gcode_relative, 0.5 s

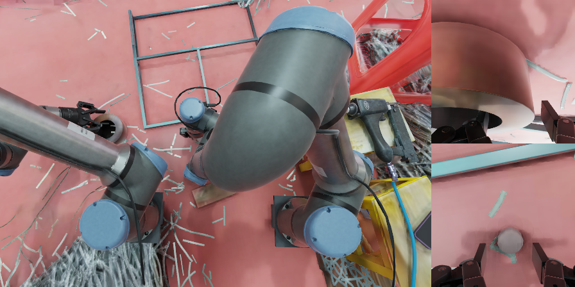R 319 87 42, 0 0 -100, 4 -100 0, 50. L 392 505 48, 25 -63 -74, 93 37 0, 58. Camera 77 5 945, 23 1 -97, 3 -100 0

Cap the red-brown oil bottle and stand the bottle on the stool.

T1 G91 G1 X0.4 Y-0.8 Z-19.2 A0.0 B0.0 C0.0 S50.6
T2 G91 G1 X-13.2 Y31.8 Z45.0 A0.0 B0.0 C0.0 S57.9
